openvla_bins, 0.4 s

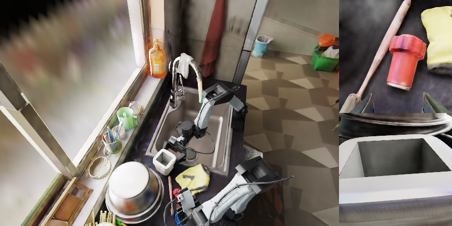R -5 236 1035, -62 66 -42, -78 -46 43, 89. L 57 405 891, -34 -2 94, 87 -38 30, 42. Camera 982, 0 -68 -74

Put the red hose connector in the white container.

128 128 128 128 128 128 127 124 132 133 132 145 149 108
